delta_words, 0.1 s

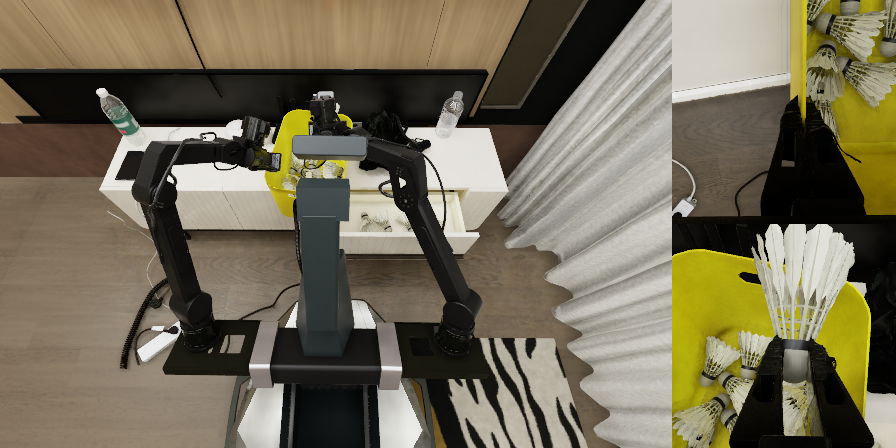R -25 697 721, -2 50 86, 100 0 2, 17. L -200 770 633, 14 82 56, 99 -5 -16, 3. Camera 950, 0 88 48, 100 0 0

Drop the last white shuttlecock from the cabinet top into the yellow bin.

R close 17 L right 0 tipaway 0 close 3
